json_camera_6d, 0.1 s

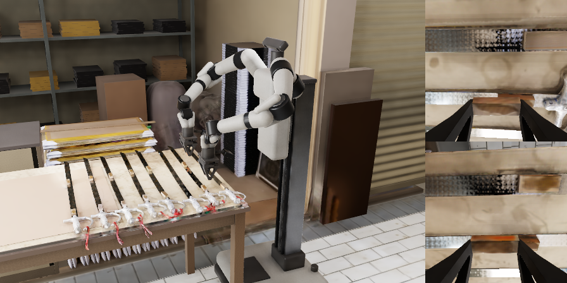R -120 54 2084, 0 94 34, 33 32 -89, 44. L -20 147 1822, -2 94 35, 33 33 -88, 44. Camera 819, 0 -94 -34
{"right": {"position": [-0.120, 0.054, 2.084], "rotation": [0.943, -0.109, 0.315, 0.333, 0.321, -0.886], "gripper": 0.044}, "left": {"position": [-0.020, 0.147, 1.822], "rotation": [0.943, -0.102, 0.318, 0.333, 0.332, -0.882], "gripper": 0.044}}

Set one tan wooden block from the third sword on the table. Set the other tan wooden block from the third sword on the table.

{"right": {"position": [-0.115, 0.069, 2.090], "rotation": [0.941, -0.113, 0.318, 0.338, 0.316, -0.886], "gripper": 0.034}, "left": {"position": [-0.014, 0.164, 1.830], "rotation": [0.945, -0.108, 0.309, 0.327, 0.328, -0.886], "gripper": 0.034}}
